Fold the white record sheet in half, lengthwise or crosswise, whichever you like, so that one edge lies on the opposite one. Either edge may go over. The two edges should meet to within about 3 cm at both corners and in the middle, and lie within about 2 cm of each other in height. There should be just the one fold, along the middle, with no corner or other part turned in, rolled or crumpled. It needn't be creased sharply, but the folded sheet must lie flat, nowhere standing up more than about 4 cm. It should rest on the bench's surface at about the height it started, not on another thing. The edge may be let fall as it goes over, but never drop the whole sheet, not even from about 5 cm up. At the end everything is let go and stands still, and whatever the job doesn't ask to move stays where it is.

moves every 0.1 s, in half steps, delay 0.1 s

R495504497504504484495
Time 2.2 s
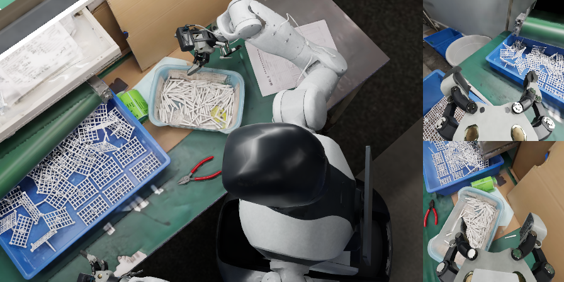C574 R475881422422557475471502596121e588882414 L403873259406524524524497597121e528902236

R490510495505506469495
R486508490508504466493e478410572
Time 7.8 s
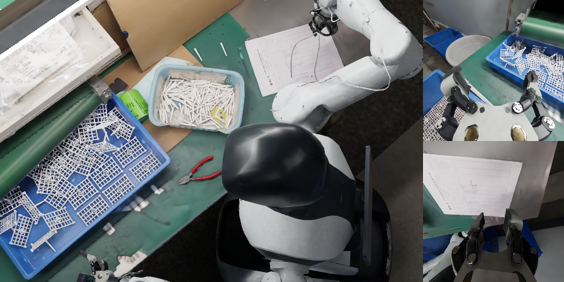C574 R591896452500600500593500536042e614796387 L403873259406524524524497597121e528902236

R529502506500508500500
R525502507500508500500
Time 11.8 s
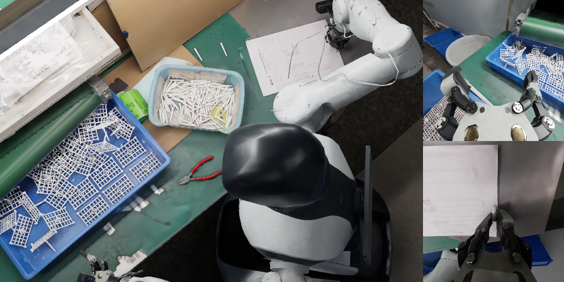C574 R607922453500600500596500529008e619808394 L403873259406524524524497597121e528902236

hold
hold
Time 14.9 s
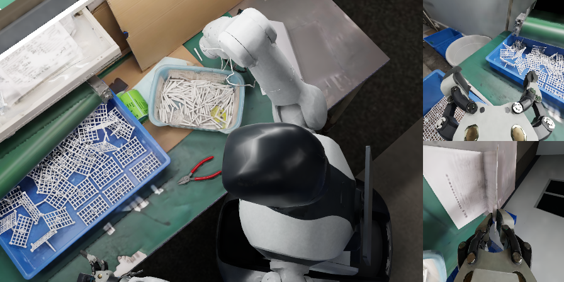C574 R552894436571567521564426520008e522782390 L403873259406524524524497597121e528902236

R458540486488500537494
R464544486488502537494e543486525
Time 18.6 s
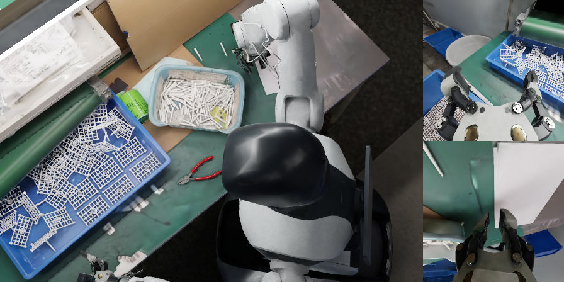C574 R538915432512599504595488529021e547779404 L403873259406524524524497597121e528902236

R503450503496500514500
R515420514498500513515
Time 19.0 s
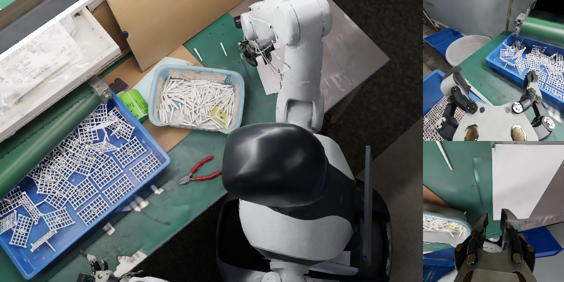C574 R540904432505600500595495530030e554773396 L403873259406524524524497597121e528902236

R528394531500502508516
R515436521502502506509
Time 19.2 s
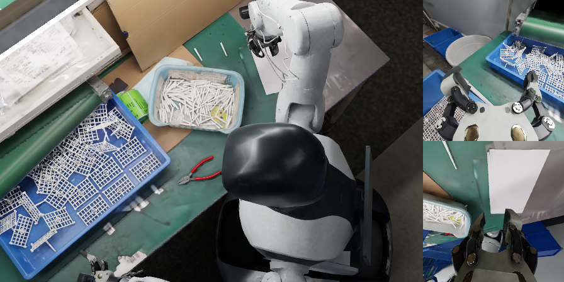C574 R543893434502600499595499530044e558770388 L403873259406524524524497597121e528902236

R504478511
hold
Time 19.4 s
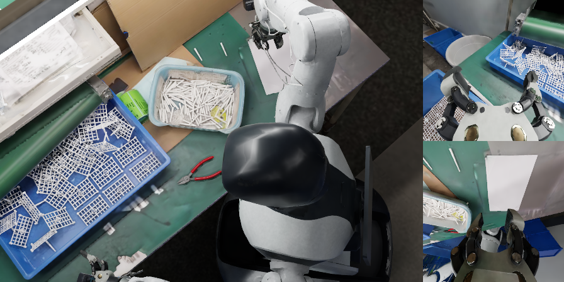C574 R544888437500600500596500529049e561768384 L403873259406524524524497597121e528902236

hold
hold
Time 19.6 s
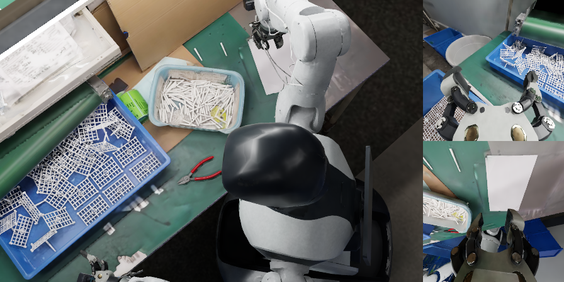C574 R544888437500600500596500529049e561768384 L403873259406524524524497597121e528902236

hold
hold
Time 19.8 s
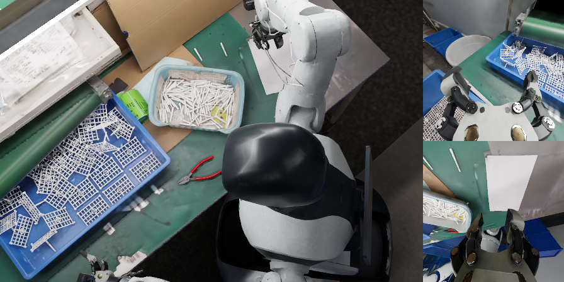C574 R544888437500600500596500529049e561768384 L403873259406524524524497597121e528902236

hold
hold
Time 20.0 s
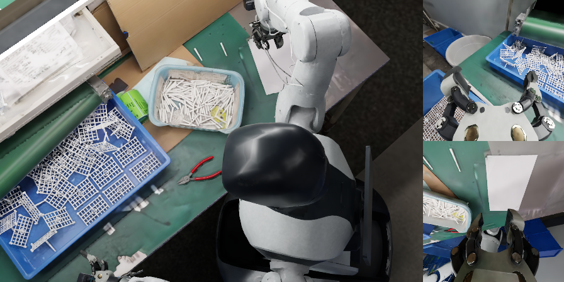C574 R544888437500600500596500529049e561768384 L403873259406524524524497597121e528902236

hold
hold
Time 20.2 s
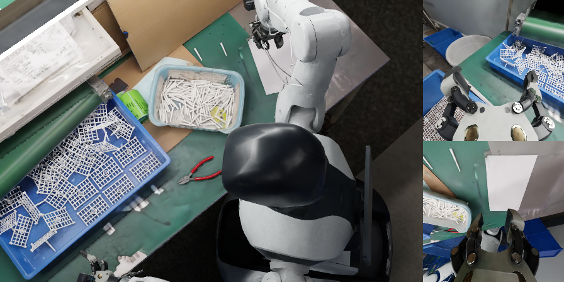C574 R544888437500600500596500529049e561768384 L403873259406524524524497597121e528902236

hold
hold
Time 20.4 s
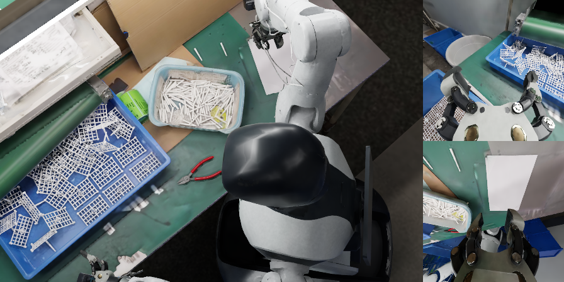C574 R544888437500600500596500529049e561768384 L403873259406524524524497597121e528902236

hold
hold
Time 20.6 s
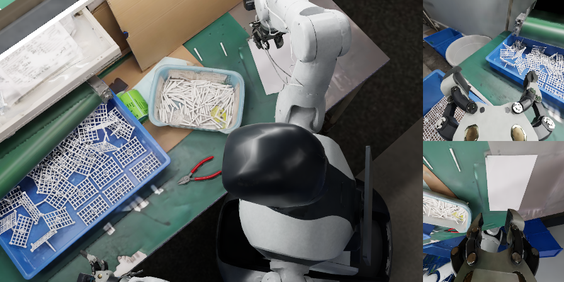C574 R544888437500600500596500529049e561768384 L403873259406524524524497597121e528902236

done
